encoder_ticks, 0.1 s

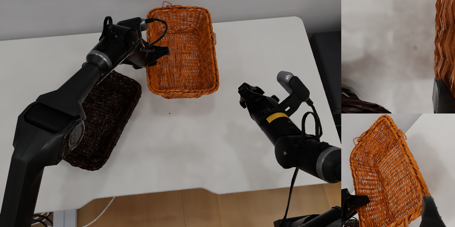R joints 20 78 -19 24 -25 35, 322 -227 260, 83 12 -55, -35 -66 -67, 31. L joints -29 144 -124 -6 50 -28, 498 -1 149, 26 -26 -93, -5 -97 26, 14. Camera 10 -6 949, 37 -4 -93, -11 -99 0
2278,2936,1831,2318,1763,2447,31,1719,3688,640,1983,2617,1730,14

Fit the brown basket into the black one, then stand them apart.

2278,2936,1831,2318,1763,2447,31,1715,3653,588,1992,2680,1710,0
